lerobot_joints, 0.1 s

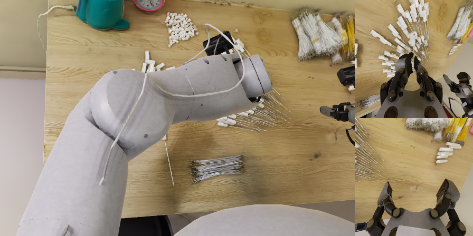R joints -98 -57 113 -109 -70 -20 68, 367 -496 114, 49 -19 -85, 18 -93 31, 121. L joints 12 -106 22 -49 -83 31 9, 439 -217 78, 33 -43 -84, 28 -80 53, 0. Camera 152 201 857, 22 -29 -93, -7 -96 28
{"right_j1.pos": -98.5, "right_j2.pos": -57.2, "right_j3.pos": 112.7, "right_j4.pos": -109.1, "right_j5.pos": -69.6, "right_j6.pos": -19.9, "right_j7.pos": 68.3, "right_grip.pos": 100, "left_j1.pos": 12.4, "left_j2.pos": -106.4, "left_j3.pos": 22.0, "left_j4.pos": -49.0, "left_j5.pos": -82.6, "left_j6.pos": 31.1, "left_j7.pos": 9.0, "left_grip.pos": 0}

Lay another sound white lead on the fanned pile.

{"right_j1.pos": -98.5, "right_j2.pos": -57.2, "right_j3.pos": 112.7, "right_j4.pos": -109.1, "right_j5.pos": -69.6, "right_j6.pos": -19.9, "right_j7.pos": 68.3, "right_grip.pos": 100, "left_j1.pos": 16.2, "left_j2.pos": -110.7, "left_j3.pos": 24.6, "left_j4.pos": -39.1, "left_j5.pos": -80.0, "left_j6.pos": 28.2, "left_j7.pos": 4.0, "left_grip.pos": 0}
